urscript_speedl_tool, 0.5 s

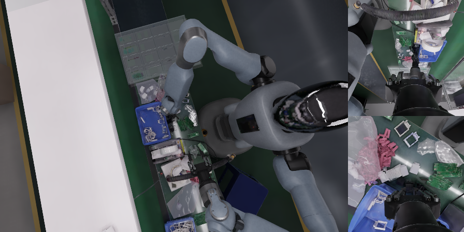R -29 1173 162, -7 100 -6, 71 0 -70, 23. L 95 831 -49, -20 70 68, -96 0 -28, 45. Camera 1200, 0 99 13, 100 0 0

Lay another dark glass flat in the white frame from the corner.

speedl(in_tool([0.106, 0.003, -0.045, 0.06, 0.00, 0.72]), a=5) # right
rq_move(213) # right
speedl(in_tool([0.000, 0.000, 0.000, 0.00, 0.00, 0.00]), a=5) # left
rq_move(144) # left
